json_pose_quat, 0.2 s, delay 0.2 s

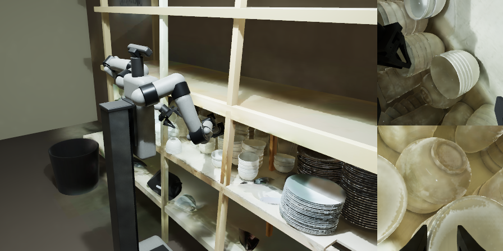R 532 13 151, 66 47 -59, 74 -53 41, 22. L 326 157 232, 47 -63 -62, -36 50 -79, 88. Camera -761 -1414 906, 56 75 -34, 80 -60 0
{"right": {"position": [0.532, 0.013, 0.151], "rotation": [0.020, -0.749, -0.482, -0.455], "gripper": 0.022}, "left": {"position": [0.326, 0.157, 0.232], "rotation": [0.138, -0.280, 0.855, -0.414], "gripper": 0.088}}

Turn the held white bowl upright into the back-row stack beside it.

{"right": {"position": [0.517, 0.009, 0.161], "rotation": [0.001, -0.749, -0.453, -0.483], "gripper": 0.024}, "left": {"gripper": 0.090}}
